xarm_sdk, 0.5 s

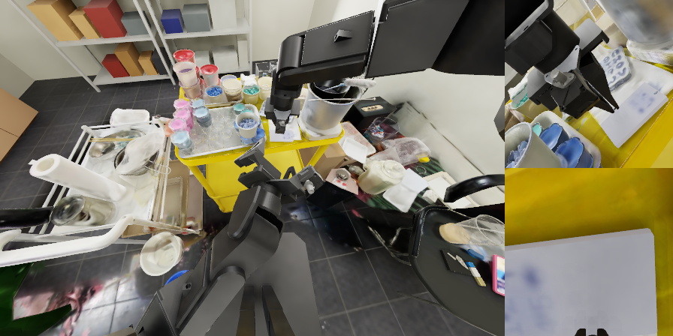R 588 -75 27, -1 -2 -100, 19 98 -2, 5. L 397 -33 132, 93 -33 -16, -36 -70 -62, 99. Base. Camera 219 26 408, 48 -1 -88, -3 -100 0
right.set_servo_cartesian([588.0, -74.9, 27.0, -178.8, -0.2, 169.2])
right.set_gripper_position(39)
left.set_servo_cartesian([397.0, -32.6, 131.6, -104.3, -50.2, -98.6])
left.set_gripper_position(843)
base.move(0.0, 0.0, 0.0)

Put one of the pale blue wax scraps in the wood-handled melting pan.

right.set_servo_cartesian([585.4, -72.3, 33.5, -178.9, -0.3, 169.9])
right.set_gripper_position(16)
left.set_servo_cartesian([396.9, -32.3, 131.4, -104.2, -50.3, -98.6])
